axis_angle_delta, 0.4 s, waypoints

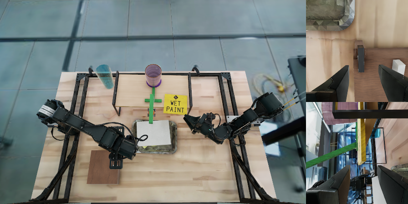R 23 -165 150, 58 82 -1, -1 0 -100, 31. L -135 164 135, 2 -1 -100, -100 -1 -2, 35. Camera -300 -7 1038, 42 1 -91, 0 -100 -1

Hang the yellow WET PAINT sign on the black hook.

right position: 1.4 1.9 -0.1; rotation: 0.49 -0.63 -0.60 0.9; gripper: 3.2
left position: 0.0 0.0 0.0; gripper: 3.6
